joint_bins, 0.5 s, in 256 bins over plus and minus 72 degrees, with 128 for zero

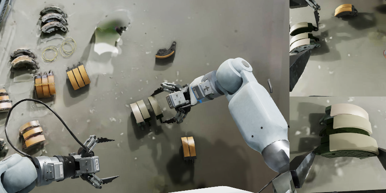R joints -53 73 6 58 -27 29 -68, 315 -41 16, -13 73 -67, 96 27 11, 89. L joints 66 -28 29 -96 -7 -19 24, 174 95 121, 6 -81 -58, -100 0 -10, 101. Camera 138 18 1331, 17 -2 -99, -13 -99 0

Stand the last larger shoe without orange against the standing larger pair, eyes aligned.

130 130 127 124 128 128 127 181 128 128 128 128 128 128 128 255
